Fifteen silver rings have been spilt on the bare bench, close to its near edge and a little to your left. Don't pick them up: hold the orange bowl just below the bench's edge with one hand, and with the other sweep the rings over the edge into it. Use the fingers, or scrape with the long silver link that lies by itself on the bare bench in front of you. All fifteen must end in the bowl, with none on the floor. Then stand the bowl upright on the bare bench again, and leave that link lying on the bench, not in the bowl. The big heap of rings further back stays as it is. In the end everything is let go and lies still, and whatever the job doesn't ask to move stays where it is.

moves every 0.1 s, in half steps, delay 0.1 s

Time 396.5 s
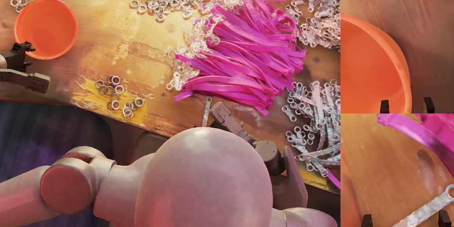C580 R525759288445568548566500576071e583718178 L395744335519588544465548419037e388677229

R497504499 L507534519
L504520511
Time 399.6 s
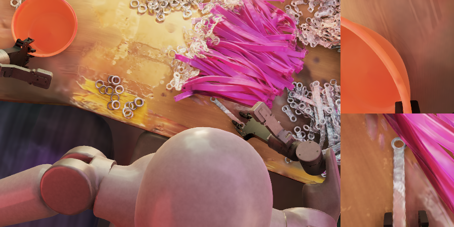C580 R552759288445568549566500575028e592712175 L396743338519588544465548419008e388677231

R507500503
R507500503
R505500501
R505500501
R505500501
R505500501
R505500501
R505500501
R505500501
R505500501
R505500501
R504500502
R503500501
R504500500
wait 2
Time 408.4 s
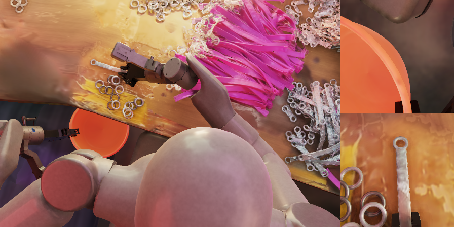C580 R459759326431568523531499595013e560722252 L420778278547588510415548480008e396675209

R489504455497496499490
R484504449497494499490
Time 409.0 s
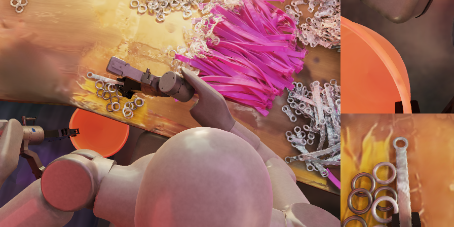C580 R456760315430569521528498596012e563723248 L420778278547588510415548480008e396675209

R485504448497494499490
R484504449
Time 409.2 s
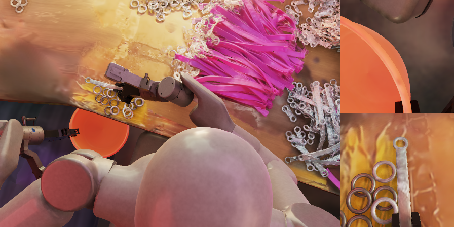C580 R455760310430569520526499596012e563724247 L420778278547588510415548480008e396675209

R484504449497494499490
R485502448498494501490e511504491
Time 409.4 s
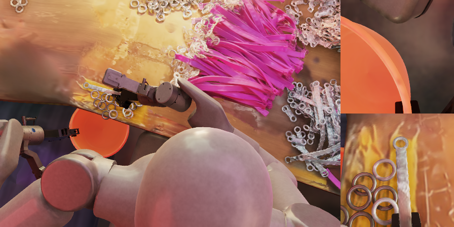C580 R454760306430569519525499597012e564725246 L420778278547588510415548480008e396675209

R486502450e512504493
R486504450499494498490
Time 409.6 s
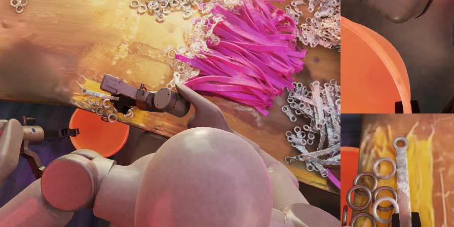C580 R453760302430569519524498597012e565725245 L420778278547588510415548480008e396675209

R485502448497494499490
R485502448497494499490
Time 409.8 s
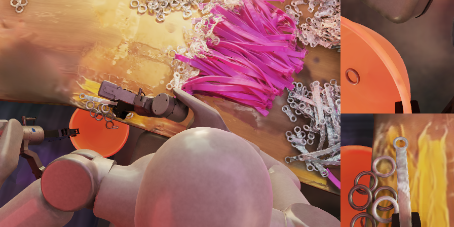C580 R451760298430569517523499597012e565725244 L420778278547588510415548480008e396675209

R486498450498494501490
R486496450
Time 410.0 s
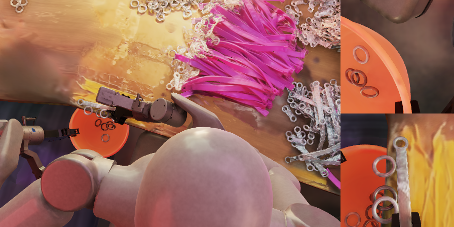C580 R450760294429569516521499598012e565726242 L420778278547588510415548480008e396675209

R490496468
R492496484
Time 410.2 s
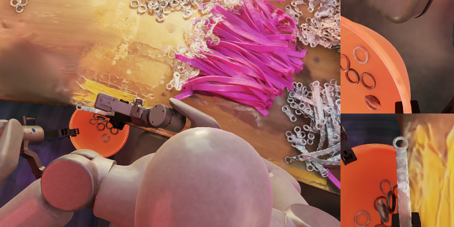C580 R449760291429569515520499598013e565727241 L420778278547588510415548480008e396675209

R496496493
R496496493
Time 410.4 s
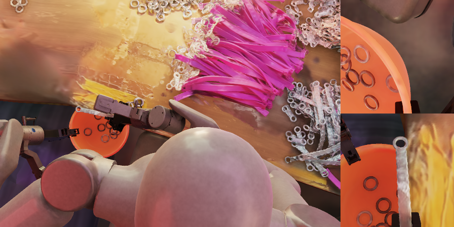C580 R449760291429569515520499598013e565727241 L420778278547588510415548480008e396675209

R496496493
R498496497
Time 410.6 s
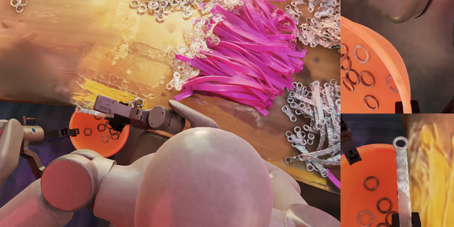C580 R449760290429569515520499598013e565727241 L420778278547588510415548480008e396675209

R498496497
R499496498
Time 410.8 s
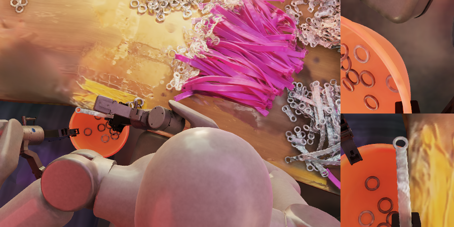C580 R449760290429569515520500598013e565727240 L420778278547588510415548480008e396675209

hold
hold
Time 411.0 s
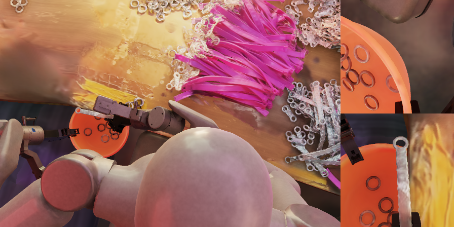C580 R449759289429569515520500598013e565727240 L420778278547588510415548480008e396675209

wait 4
R512478509500506500490 L519500496
R524458516501512502490 L538500489
R549462536502516503490 L554498482
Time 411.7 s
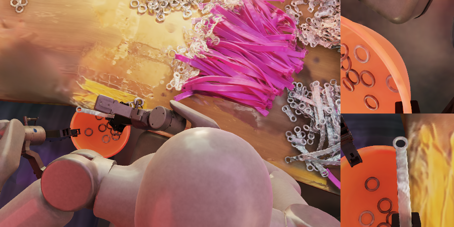C580 R451755291430569518524499597013e566727240 L423778277546588510414548481008e398676207

R573478547499516503490 L559498481e514496480
R591492562499516498490 L560498483e511492484
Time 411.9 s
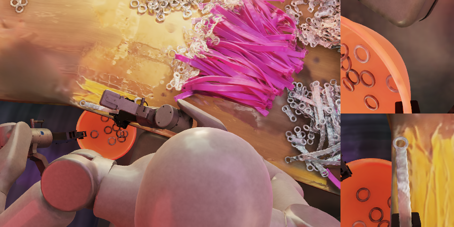C580 R458753295430568521529500596013e570727239 L429778276547588511415548480008e399676205

R597492568500516500490 L557500478
R590498565502514499490 L553500480
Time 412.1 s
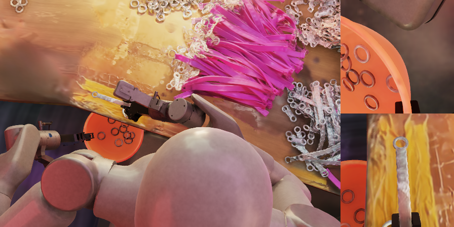C580 R468752302431568525534500594013e575726238 L434778274547588510414548481008e400676204

R581504557502512499490 L553500483
R546520533499508498490 L531500493
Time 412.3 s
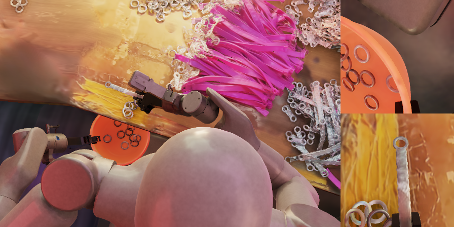C580 R476753307433568528538500593013e579725238 L439778271546588510414547480008e402676202

R521538515 L512498500
R505540504498502497490 Le497494502
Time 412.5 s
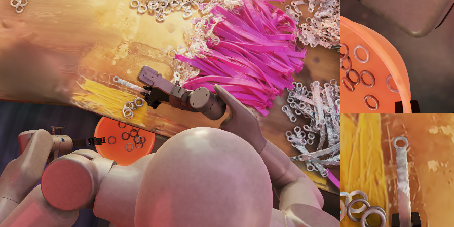C580 R478755309433568529539500592013e581725237 L441778271547588510415548480008e402676201

R503536501
R500518500
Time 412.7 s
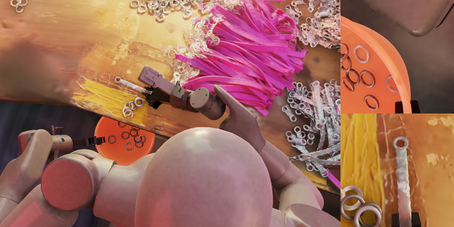C580 R479759310434570529540500592013e581725236 L441778271547588510415548480008e402676201

R497506499
R499504498
